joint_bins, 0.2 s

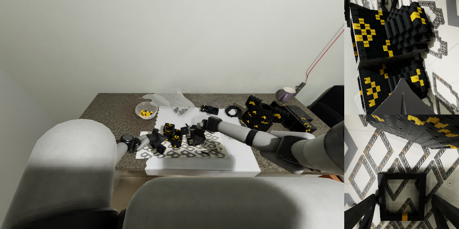R joints -27 27 -53 -83 -25 28 -58, 488 -69 17, -1 24 -97, 100 8 1, 69. L joints -2 34 -20 -82 -74 -43 -3, 492 106 44, 44 -73 -51, -37 37 -85, 0. Torso joints 700. Base. Camera 66 61 676, 70 1 -71, 0 -100 -1

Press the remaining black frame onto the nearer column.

128 128 128 128 128 128 128 200 128 128 128 128 128 128 128 0 128 128 128 128
